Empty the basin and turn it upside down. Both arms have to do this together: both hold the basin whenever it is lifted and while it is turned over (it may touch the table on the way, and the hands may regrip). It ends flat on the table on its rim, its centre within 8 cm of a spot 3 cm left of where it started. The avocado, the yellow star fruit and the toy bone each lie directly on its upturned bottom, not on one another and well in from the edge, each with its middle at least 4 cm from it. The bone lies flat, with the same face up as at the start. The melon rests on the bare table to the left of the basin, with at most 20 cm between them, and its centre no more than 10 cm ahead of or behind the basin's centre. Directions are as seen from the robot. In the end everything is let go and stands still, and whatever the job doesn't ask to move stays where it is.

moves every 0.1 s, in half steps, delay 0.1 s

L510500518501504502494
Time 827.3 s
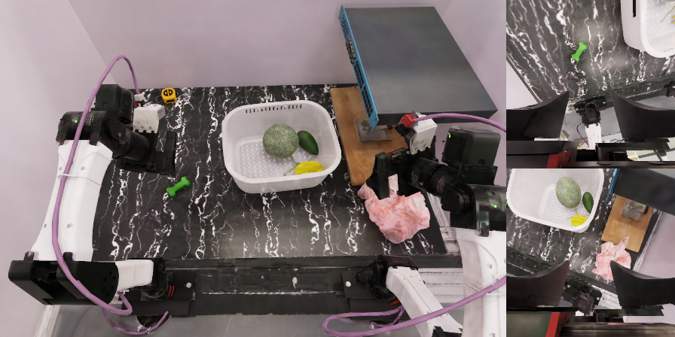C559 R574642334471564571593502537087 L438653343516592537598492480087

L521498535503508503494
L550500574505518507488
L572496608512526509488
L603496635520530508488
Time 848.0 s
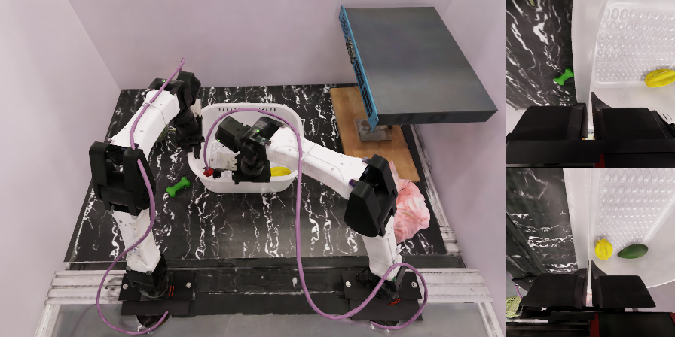C559 R502680349486598512497487599003 L454682373504599511600495507004

R500528494495504498497 L512520504502506489498
R502524495493504498497 L512512504501504491498
R504522494490504497540 L511504502499504492540
R506522494490502497540 L511502502500502494540
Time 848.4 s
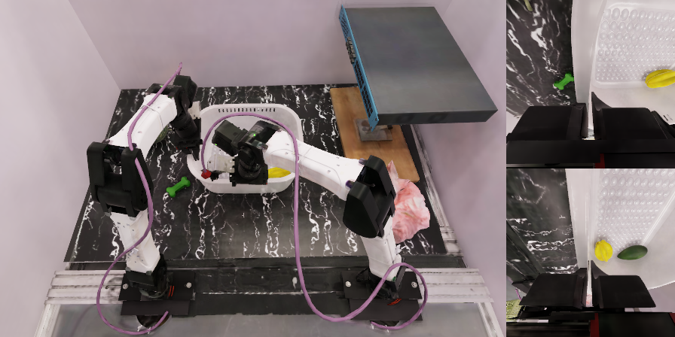C559 R501681348486598514498485599006 L453685374507599513600492505007

R506518494490502497536 L511502500498502494536
R503506497496500499506 L508502499499502496506
R500496500 L505502496
R503494501 L503502497
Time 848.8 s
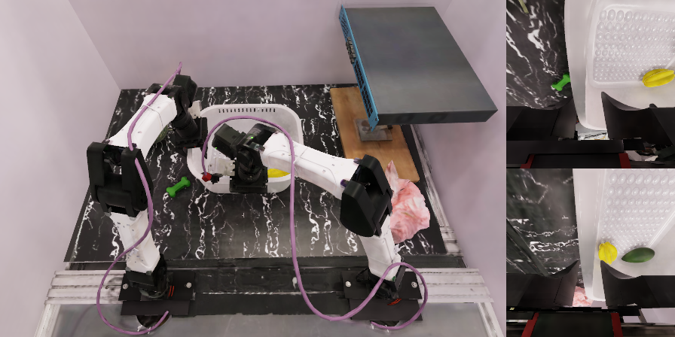C559 R501685347488599510498489599045 L455684374510599513599489505045

R503494501 L501504497
R503494503
R504476501
R506456500
R510416480502496499527
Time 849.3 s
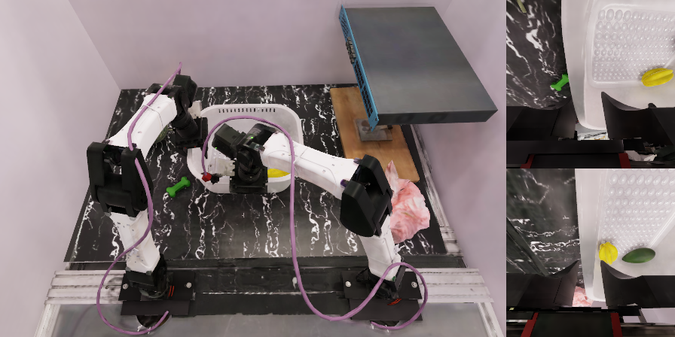C559 R501684347488599510498490599045 L455684374511599513599489505045

R508380463504494501527
R515366416506484498519
R522360376509476497500
R537364341513468495500
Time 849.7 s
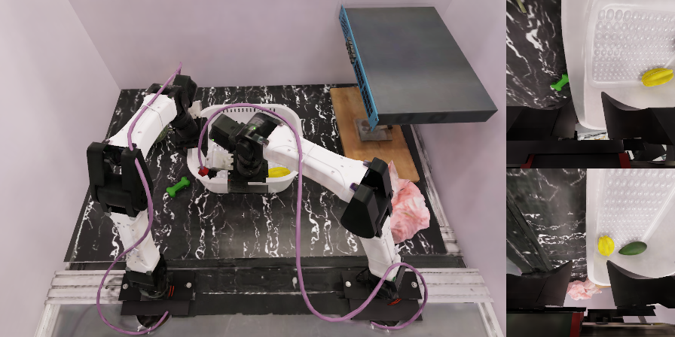C559 R501672342487599510495489599072 L455684374511599513599489504045

R549364332518466498500
R564378352524468502500
R582400371527470503500
R553450464529492509500
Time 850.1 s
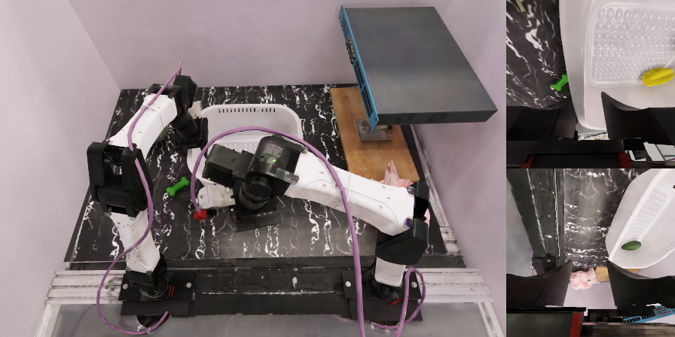C559 R504652315482597514475482595072 L455685374511599513599489504045

R514484550532512518500
R477514638529532522500
R450528683528540524500
R448524699525536523500
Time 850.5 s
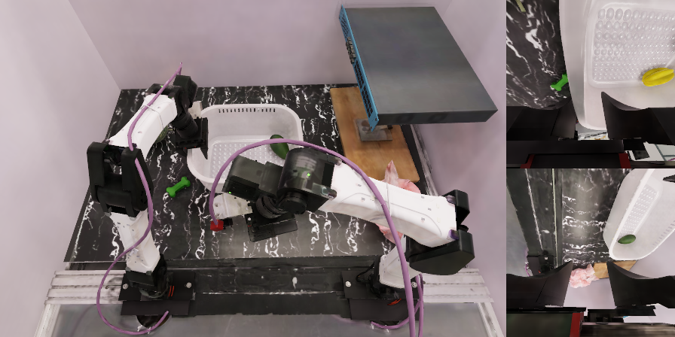C559 R510650318477594523480472594072 L455685374511599513599489504045

R452526700522530520500
R464516697518522515500
R471498699514518514500
R488492676503508508500
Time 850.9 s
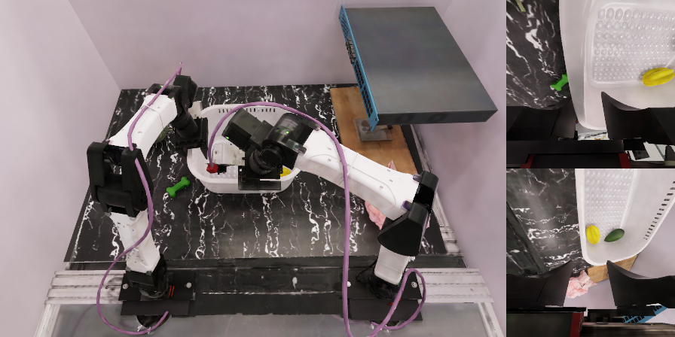C559 R507657348479592533501466594072 L455685374511599513599489504045

R504498649492502501500
R544528571471492483500
R575556507451488471500
R586570450447486464500
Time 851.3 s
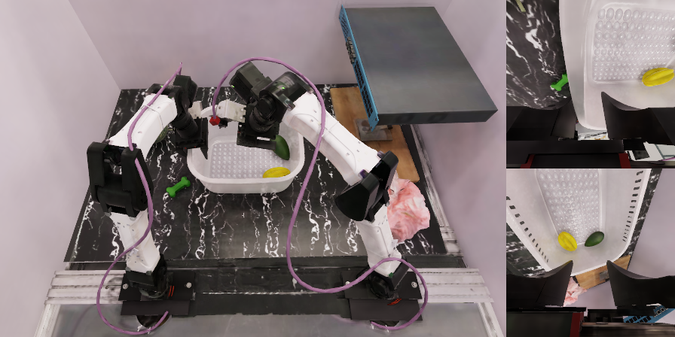C559 R508658373479592532508469595072 L455685374511599513599489504045

R578566428453488468500
R554552436469490477500
R535532454483492487500
R514492480498494501500
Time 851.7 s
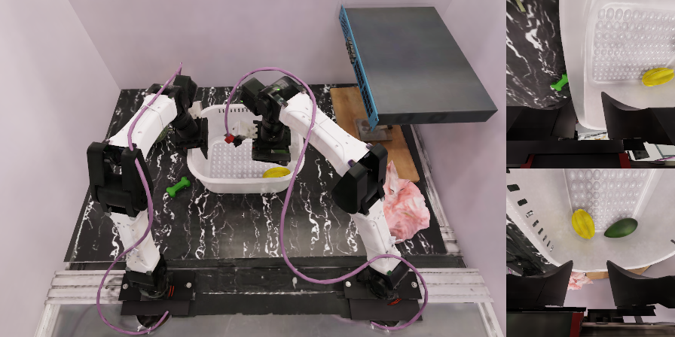C559 R519673365497600506502494600072 L455685374511599513599489504045

R502470495506494506500
R498466501509496507500
R498470501506496506500
R498474501506496506500
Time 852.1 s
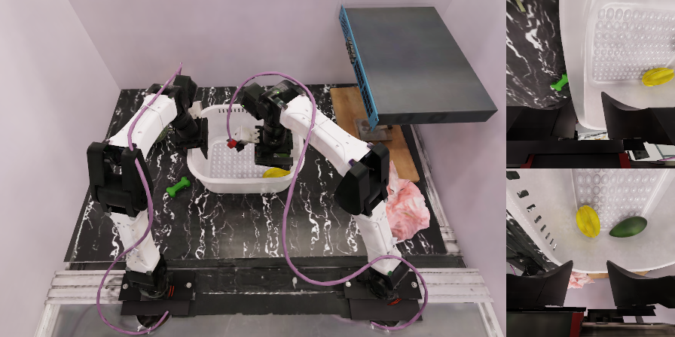C559 R520674364498600504501496600072 L455685374511599513599489504045

R498474501506496506500
R498474501506496506500
R500480500506498504500
R500490500
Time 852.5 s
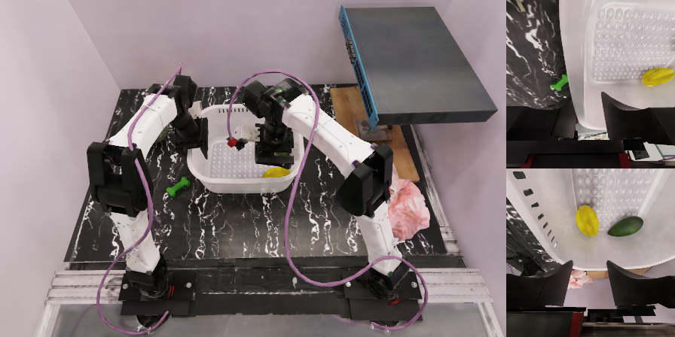C559 R520671364495600506500494600072 L455685374511599513599489504045

hold
R500508500
R500510500
R500510500
R500510500
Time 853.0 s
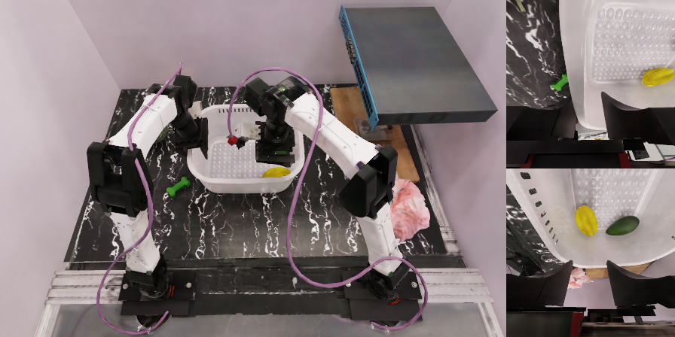C559 R520669364494599508500492600072 L455685374511599513599489504045

R500508500
R500508500
R500506500
R500506500
R500506500
R490510501494496502500 L498502513496504499500
R478512504489494504500 L497504527491508499500
R440516511494484513500 L496508548487514498500
R408514516500478519500 L494506561485518495500
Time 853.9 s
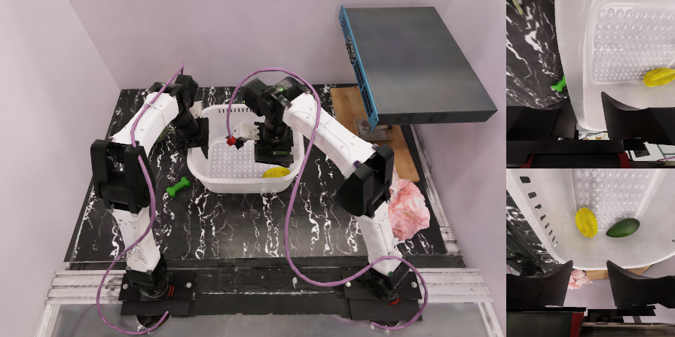C559 R518671365493600506499494600072 L455686376510599510599490502045

R395534516500468525500 L492500549485516493500
R384550520501460532500 L488496532485514493500
R451578511484464531500 L489490506487508494500
R518596509467474527500 L495484493492506494500
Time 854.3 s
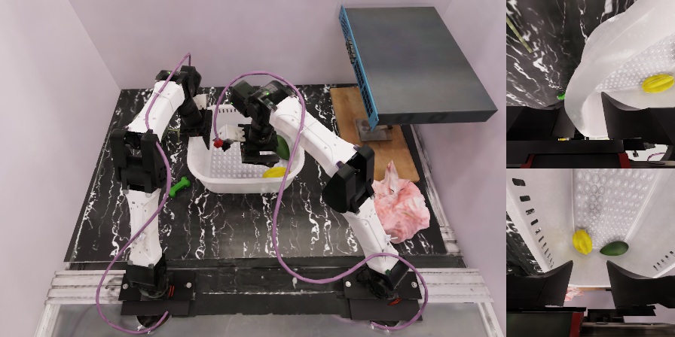C559 R506677367483598503486494599072 L455689386512599505599488495045

R562600495461484522500 L498484488494502496500
R574572499468494524500 L498484494
R535548498484496527500 L500484500
R495532491497492527500 L499484503
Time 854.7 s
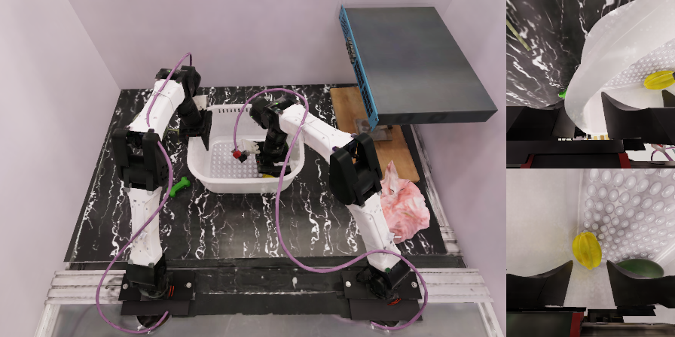C559 R517698366480596480483517597072 L455689385512599501599488494045

R472518493504492522500 L499488503
R468512494505494520500 L498494501
R474494499505496515500
R477484500505496513500
